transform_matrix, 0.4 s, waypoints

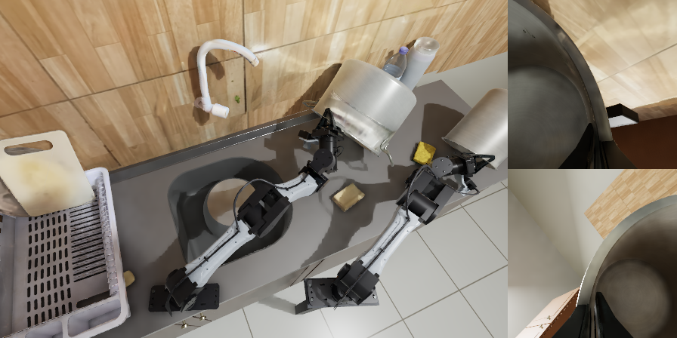R 377 -769 137, 4 -93 37, 71 -23 -66, 7. L 516 -232 222, 92 -7 39, -23 71 67, 6. Camera -89 42 901, 51 -3 -86, -4 -100 1
right matrix: -0.700 0.712 0.044 0.377 -0.290 -0.228 -0.930 -0.769 -0.652 -0.664 0.366 0.137; gripper: 0.007
left matrix: 0.325 -0.227 0.918 0.516 0.704 0.706 -0.075 -0.232 -0.631 0.671 0.390 0.222; gripper: 0.006

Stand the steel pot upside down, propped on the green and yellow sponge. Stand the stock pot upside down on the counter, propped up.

right matrix: -0.720 0.693 0.045 0.378 -0.269 -0.219 -0.938 -0.771 -0.640 -0.687 0.344 0.130; gripper: 0.000
left matrix: 0.360 -0.214 0.908 0.511 0.690 0.716 -0.105 -0.236 -0.628 0.665 0.405 0.221; gripper: 0.000
